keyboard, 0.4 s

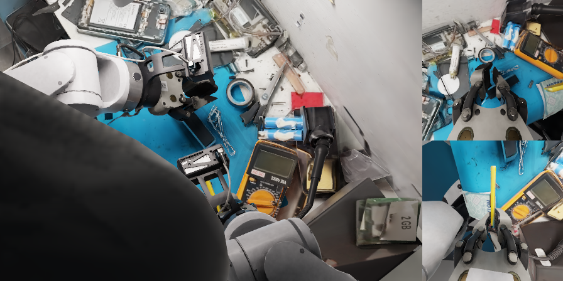R 13 844 24, -23 94 26, 92 12 37, 7. L -4 865 218, 78 62 7, 17 -11 -98, 0. Camera 934, 0 99 16, 100 0 0

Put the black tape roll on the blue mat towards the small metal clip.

R> a1 f35 s35 i3 e2 l6 x7 L> d31 f8 w26 k3 q3 j27
